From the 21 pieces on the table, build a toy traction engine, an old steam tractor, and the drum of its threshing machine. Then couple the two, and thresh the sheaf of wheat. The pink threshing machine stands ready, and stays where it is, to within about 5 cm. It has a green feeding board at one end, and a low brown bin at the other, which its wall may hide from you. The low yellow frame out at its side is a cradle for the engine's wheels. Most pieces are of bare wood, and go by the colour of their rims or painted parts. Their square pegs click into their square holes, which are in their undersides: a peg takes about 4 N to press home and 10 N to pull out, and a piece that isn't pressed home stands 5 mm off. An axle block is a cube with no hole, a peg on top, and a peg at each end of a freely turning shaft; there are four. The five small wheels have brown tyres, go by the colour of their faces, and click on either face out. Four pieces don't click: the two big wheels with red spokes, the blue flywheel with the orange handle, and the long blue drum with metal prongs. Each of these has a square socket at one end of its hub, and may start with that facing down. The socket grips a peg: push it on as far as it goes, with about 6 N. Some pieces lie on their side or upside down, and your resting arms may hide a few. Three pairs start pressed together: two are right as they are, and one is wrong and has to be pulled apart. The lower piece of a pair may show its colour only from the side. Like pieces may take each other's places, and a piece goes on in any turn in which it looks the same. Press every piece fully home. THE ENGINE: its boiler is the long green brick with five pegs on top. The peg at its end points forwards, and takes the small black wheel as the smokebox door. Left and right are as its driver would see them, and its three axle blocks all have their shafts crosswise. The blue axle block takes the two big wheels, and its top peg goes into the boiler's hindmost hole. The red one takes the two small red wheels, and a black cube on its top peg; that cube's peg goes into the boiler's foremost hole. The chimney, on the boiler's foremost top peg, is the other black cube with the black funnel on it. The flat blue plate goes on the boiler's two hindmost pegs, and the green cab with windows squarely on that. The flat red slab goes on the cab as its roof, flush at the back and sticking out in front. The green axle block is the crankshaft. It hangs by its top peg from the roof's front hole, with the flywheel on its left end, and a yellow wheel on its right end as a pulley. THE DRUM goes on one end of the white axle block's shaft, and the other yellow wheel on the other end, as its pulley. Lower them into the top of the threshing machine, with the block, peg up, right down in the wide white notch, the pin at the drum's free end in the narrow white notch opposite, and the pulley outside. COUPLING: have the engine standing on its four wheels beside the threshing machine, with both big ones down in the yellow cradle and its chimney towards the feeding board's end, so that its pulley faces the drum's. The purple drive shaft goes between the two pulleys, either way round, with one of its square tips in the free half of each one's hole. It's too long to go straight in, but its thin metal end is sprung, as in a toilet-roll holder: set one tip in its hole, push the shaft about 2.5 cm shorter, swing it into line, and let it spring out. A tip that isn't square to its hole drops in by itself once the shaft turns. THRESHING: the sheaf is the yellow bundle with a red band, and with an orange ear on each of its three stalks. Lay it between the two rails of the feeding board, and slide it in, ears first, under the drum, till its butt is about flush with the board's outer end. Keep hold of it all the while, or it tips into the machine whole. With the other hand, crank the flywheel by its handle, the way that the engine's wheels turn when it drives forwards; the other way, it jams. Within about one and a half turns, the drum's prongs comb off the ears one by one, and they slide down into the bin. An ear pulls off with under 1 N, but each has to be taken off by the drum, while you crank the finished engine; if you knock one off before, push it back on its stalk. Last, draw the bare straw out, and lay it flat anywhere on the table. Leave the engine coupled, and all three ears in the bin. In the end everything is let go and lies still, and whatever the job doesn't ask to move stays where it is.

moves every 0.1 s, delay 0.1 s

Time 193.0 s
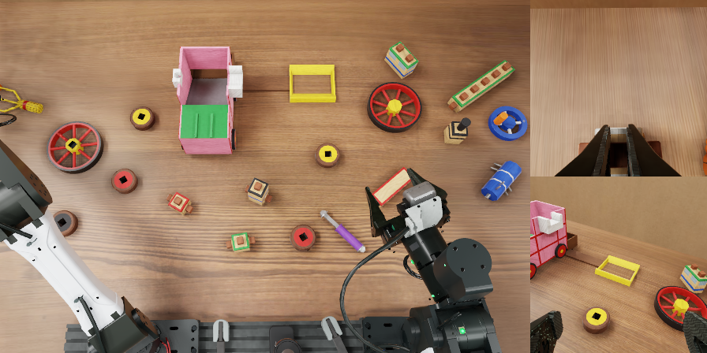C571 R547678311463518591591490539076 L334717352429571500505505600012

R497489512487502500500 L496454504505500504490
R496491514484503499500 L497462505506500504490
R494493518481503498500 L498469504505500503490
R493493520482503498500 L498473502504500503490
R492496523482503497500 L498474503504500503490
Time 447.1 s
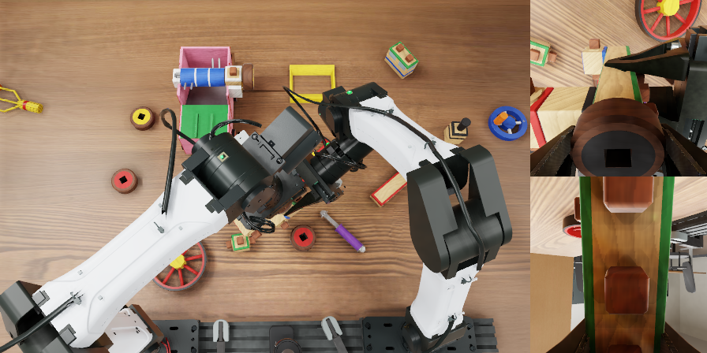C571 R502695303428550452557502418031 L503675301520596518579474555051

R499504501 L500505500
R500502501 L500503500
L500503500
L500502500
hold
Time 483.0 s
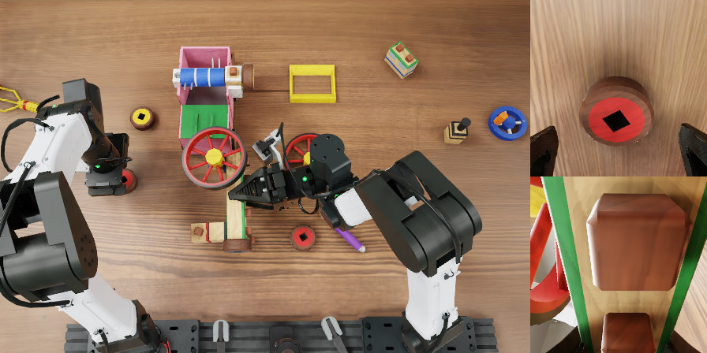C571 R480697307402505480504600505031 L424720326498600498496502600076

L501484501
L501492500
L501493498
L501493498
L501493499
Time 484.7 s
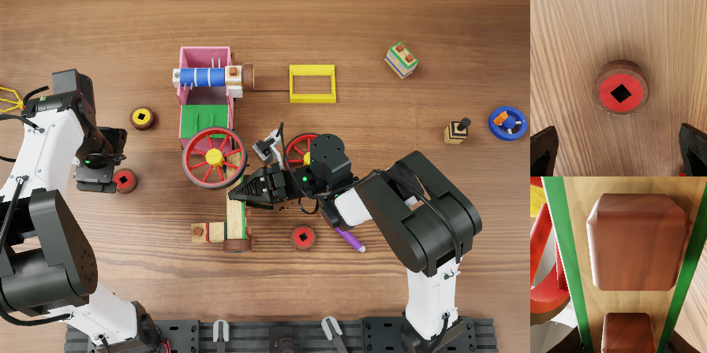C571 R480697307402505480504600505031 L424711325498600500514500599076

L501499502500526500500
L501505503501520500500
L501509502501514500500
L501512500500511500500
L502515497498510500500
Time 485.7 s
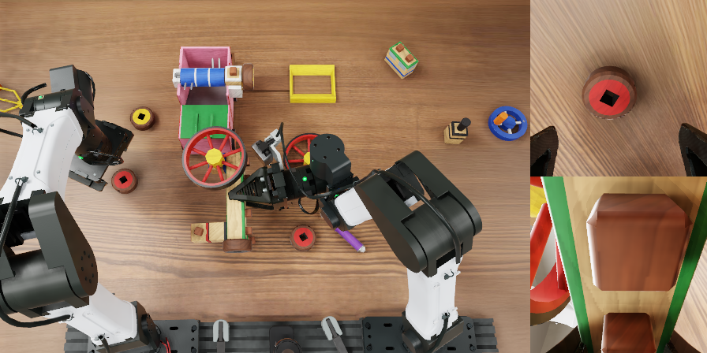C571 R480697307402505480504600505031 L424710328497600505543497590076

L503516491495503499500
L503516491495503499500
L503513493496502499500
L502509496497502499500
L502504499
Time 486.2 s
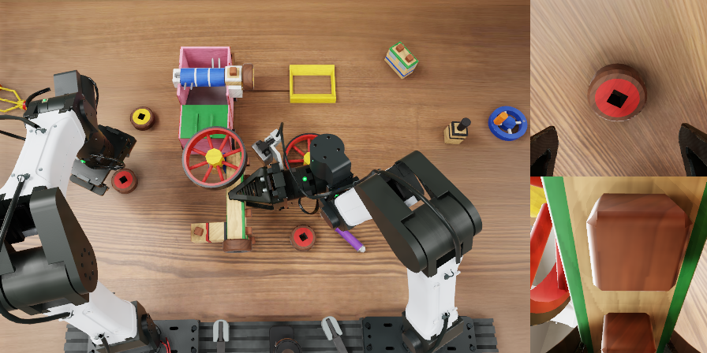C571 R480697307402505480504600505031 L424713325498600501545500589076

L501502500
hold
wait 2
L501504500
L501508501
L501511499
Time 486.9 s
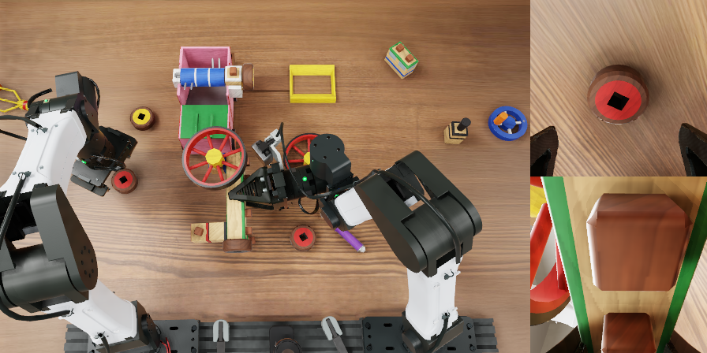C571 R480697307402505480504600505031 L424715326498600501546500589076

L501512499
L501512499
L501512499
L501511499
L501511499
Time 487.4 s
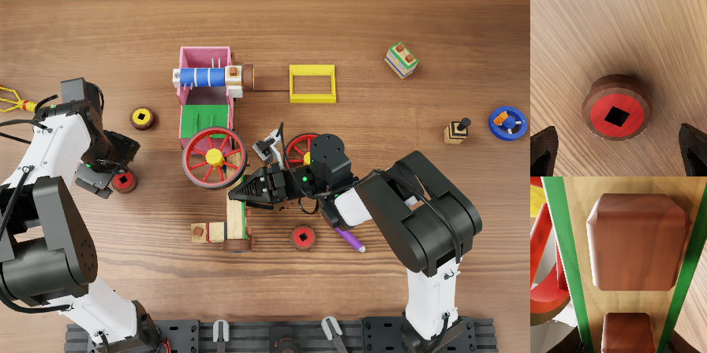C571 R480697307402505480504600505031 L424720326498600501546500589076

L501511499
L501512499
L501511499
L501510499
L500508498
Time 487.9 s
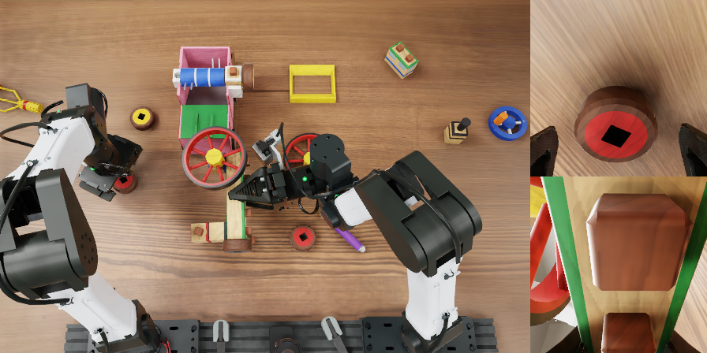C571 R480697307402505480504600505031 L424725326498600501546500589076

L500507499
L501508499
L501508499
L501505498
L501502499
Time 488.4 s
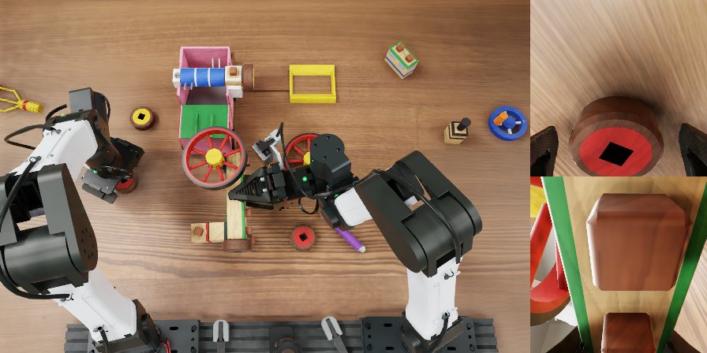C571 R480697307402505480504600505031 L424728326498600501546500589076

hold
hold
L500500500500500501460
L500500500500500501460
L500500500500500501460
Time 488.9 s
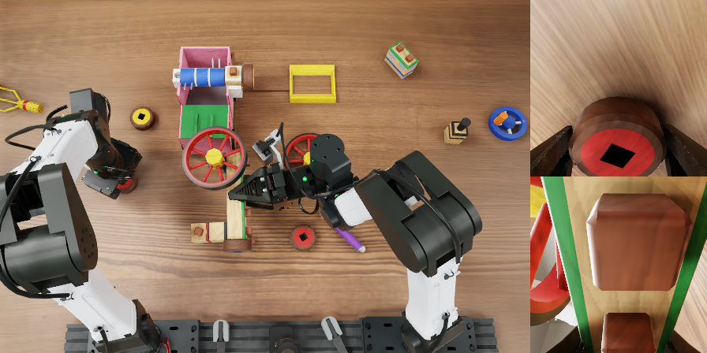C571 R480697307402505480504600505031 L424728325498600501546501589053

L500500499500500500460
L500500500500500500460
L500500500500500500460
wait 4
L500490499
L501481499
L509463502501502500490
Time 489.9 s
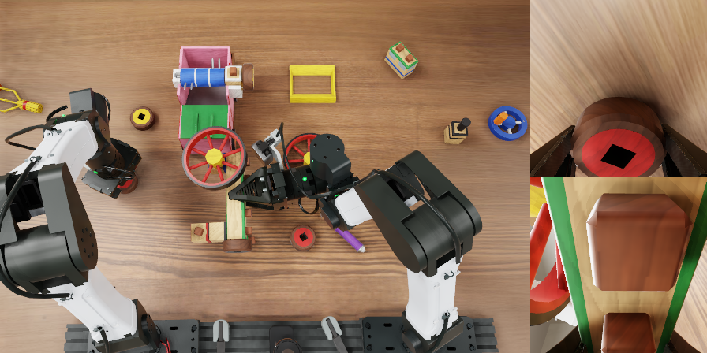C571 R480697307402505480504600505031 L424728325498600499546501589051

L515446508504503501490
L526432517510506501490
L534429516512508501490
L541433505510509500490
L544438498509509499490
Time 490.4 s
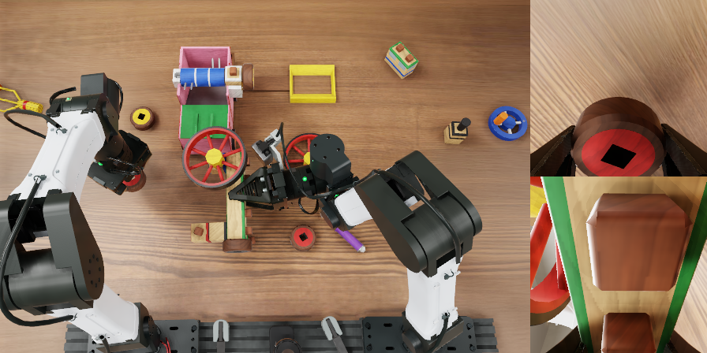C571 R480697307402505480504600505031 L434711321498600496554504584051

L545442491509510499490
L546444486509510498490
L541452484509509497490
L535458484509507497490
L531463482507506497490
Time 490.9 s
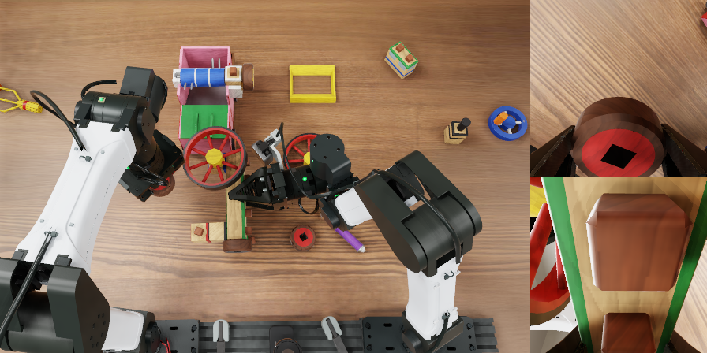C571 R480697307402505480504600505031 L452694313498600500568502573051

L522471489506504497490
L520473487507504496490
L522474480506506496490
L526472472506508496490
L519478479505505497490
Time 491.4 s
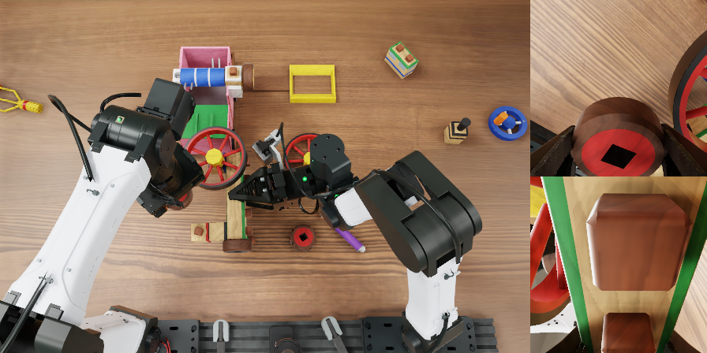C571 R480697307402505480504600505031 L462686304500600503576498565051

L516485475503505497490
L515490469502507497490
L516492464502508497490
L512493471502506497490
L508502479501503497490
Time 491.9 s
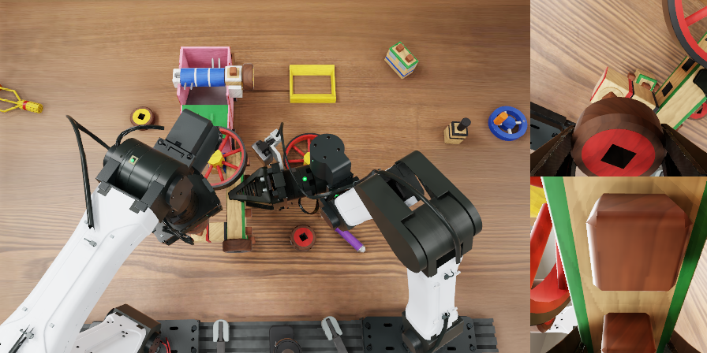C571 R480697307402505480504600505031 L469682293503600506584494554051

L505510485500501498490
L504512488500501498490
L505509491
L504506492501501498490
L504504493
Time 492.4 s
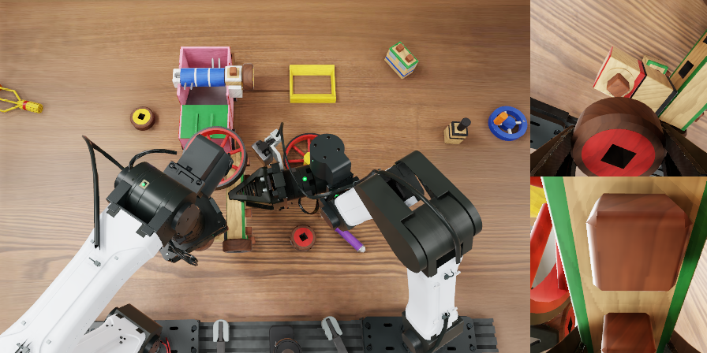C571 R480697307402505480504600505031 L471687288503600505586495551051

L504503495
L503503495502501497490
L503503495502501497490
L503502495
L503500496
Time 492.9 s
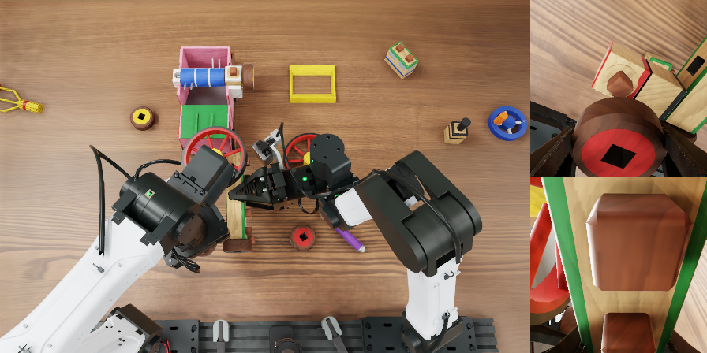C571 R480697307402505480504600505031 L471690286504600506587494550051

L502498497
L502496498
L502495498
L503496498
L503496498
L502496499
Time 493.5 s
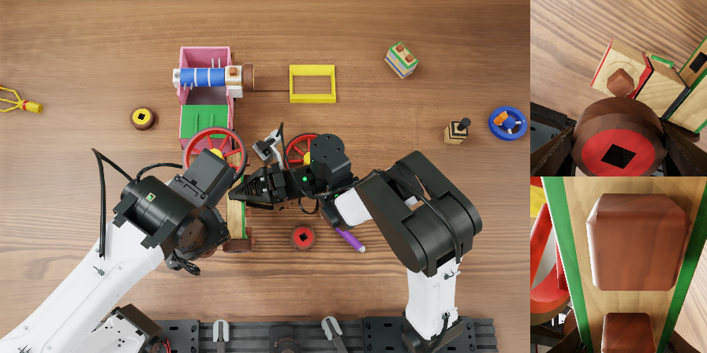C571 R480697307402505480504600505031 L472691286505600506587493549051

L501498500
hold
hold
L497500506
L494500511
L493501512
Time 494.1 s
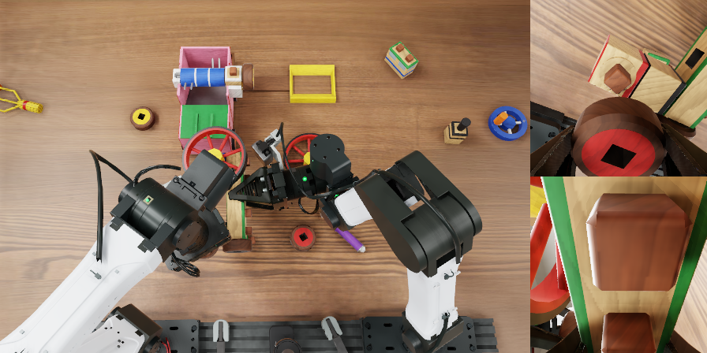C571 R480697307402505480504600505031 L472690286506600507586491550051

L493501513
L494501513
L495500513
L496498513501502501490
L497497512
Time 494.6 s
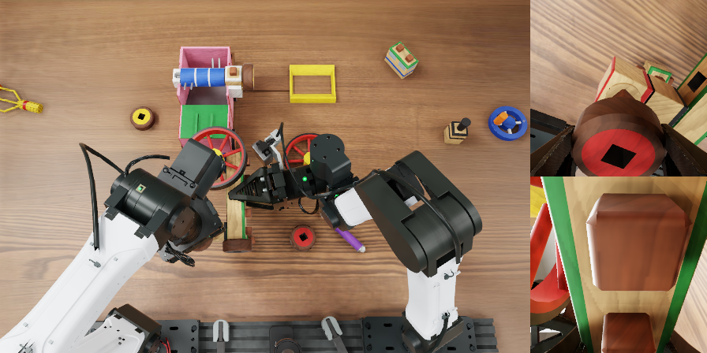C571 R480697307402505480504600505031 L469691289506600506586492551051

L498497510
L499497510
L500497509
L499498508
L499498507
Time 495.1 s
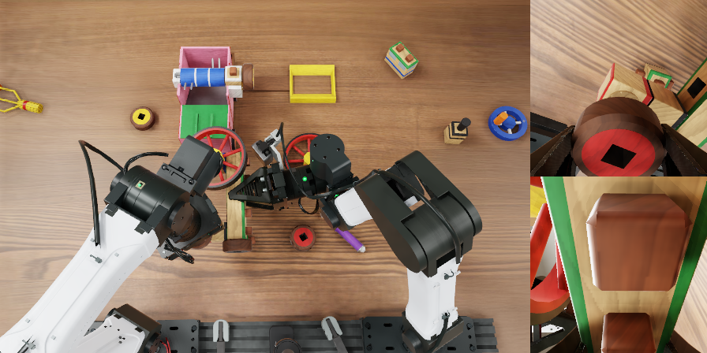C571 R480697307402505480504600505031 L469692290506600506586492550051

L499499507
L499499506
L499499506
L498500506
L498500506
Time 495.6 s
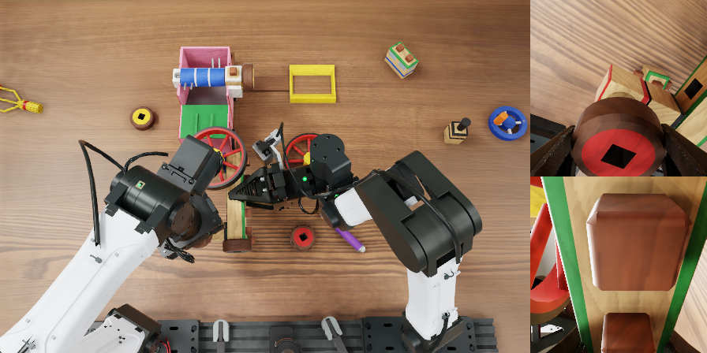C571 R480697307402505480504600505031 L469692290506600506586492550051

L499499505
L500498503
L500498503
L500497503
L501498502
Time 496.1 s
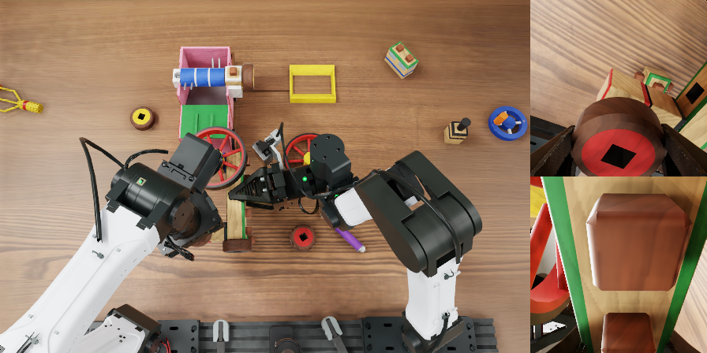C571 R480697307402505480504600505031 L469692291506600506587492549051

L501498502
hold
hold
hold
hold
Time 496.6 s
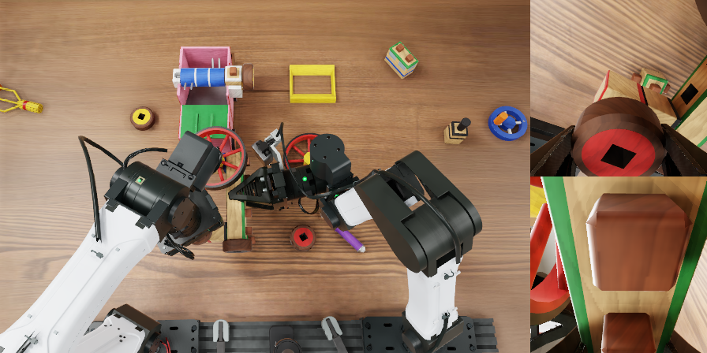C571 R480697307402505480504600505031 L469692291506600507587492549051

L499501500
L498502501
L498503501
L498504500
L498504499
L498505498
L498505497
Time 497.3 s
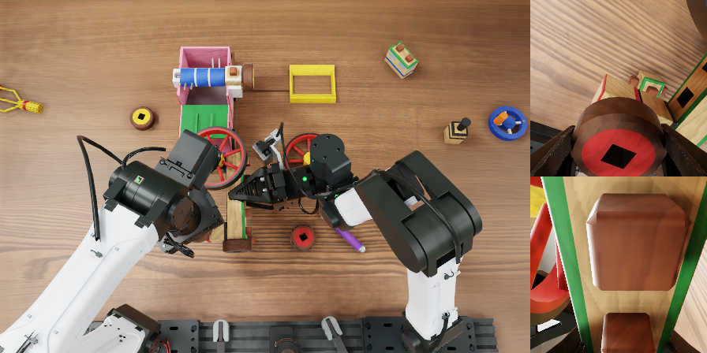C571 R480697307402505480504600505031 L469691293507599508587490549051

L498506497
L498506497
L498506496
L497507496
L497507496
L497507495
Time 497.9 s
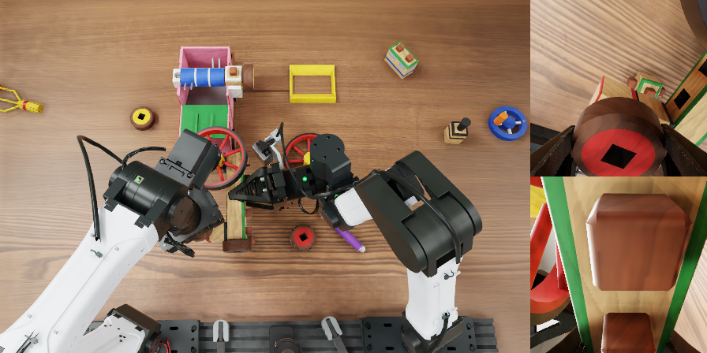C571 R480697307402505480504600505031 L469691293507599509586490549051

L497507495
L498505497
L499503499
L500504498
L500504498
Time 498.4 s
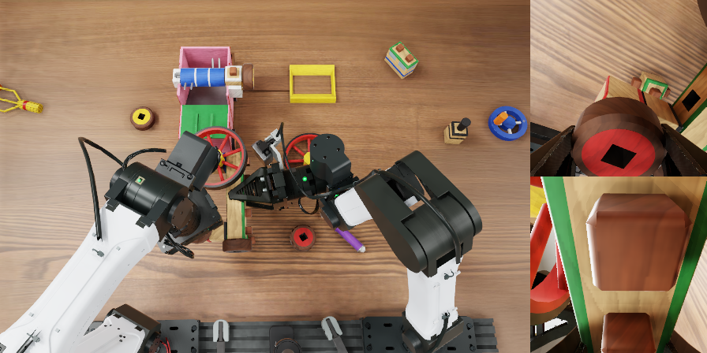C571 R480697307402505480504600505031 L469693292506600507587491549051

L500504499
L500503499
L500503498
L500503498
L500503498
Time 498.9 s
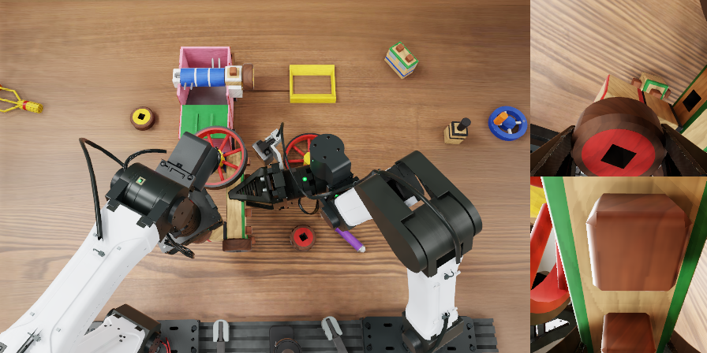C571 R480697307402505481504600505031 L469694292506600507587491549051

L500503498
L500502498
L500502498
L500502498
L500502498
L499502499
L499502499
L500502498
L500502498
L500502499
L499493497
L500484496500500500490
L504483493
L507484493
R499500502 L509485494504499499490
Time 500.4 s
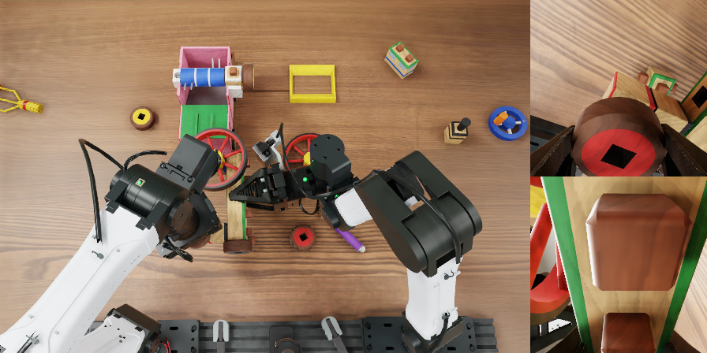C571 R480697306402505479504600503031 L468693290505600505587493549051

R499500504503501501490 L507486498504499498490
R499501504503501501490 L506487499504498498490
R499501504 L506487498504498498490
R499502503 L507488496503498498490
R499503503 L507488495503498498490
